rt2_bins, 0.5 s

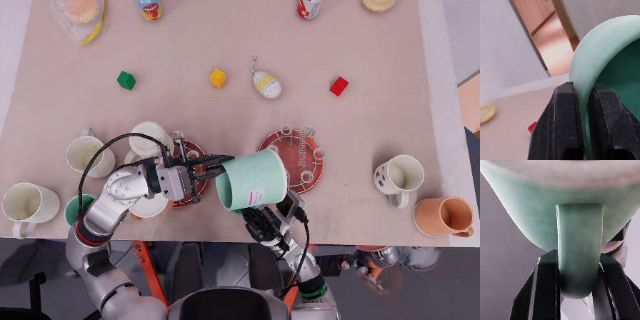R 205 -26 256, 37 55 75, 69 38 -61, 15. L 274 -2 326, 21 -98 4, -90 -21 -38, 6. Camera 137 -5 853, 26 -3 -97, -2 -100 2

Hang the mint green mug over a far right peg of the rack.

0 129 130 126 125 130 128 255 129 128 128 128 128 128 132
